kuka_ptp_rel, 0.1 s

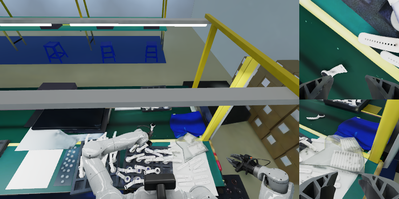R joints -146 -46 170 -101 33 26 78, 257 -511 273, 72 39 -57, 49 -87 3, 32. L joints -1 -55 19 -99 15 15 -47, 508 31 121, 47 -23 -85, -44 78 -45, 40. Camera -82 51 1178, 71 -3 -71, -3 -100 1

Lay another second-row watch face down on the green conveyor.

R: GRIP(31.7)
L: PTP_REL {A1 -1.04, A2 1.19, A3 -0.22, A4 -2.15, A5 -4.33, A6 0.89, A7 -0.98}
L: GRIP(40.5)
